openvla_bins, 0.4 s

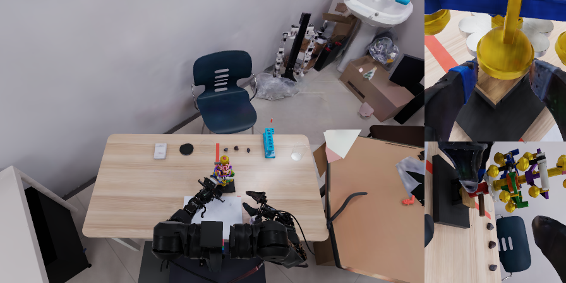R 155 268 1167, -81 -43 39, 9 -76 -64, 80. L 46 206 1271, 63 -46 62, 76 56 -35, 45. Camera 1249, -2 -53 -85

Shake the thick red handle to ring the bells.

128 128 128 128 128 128 226 131 126 131 130 128 128 0
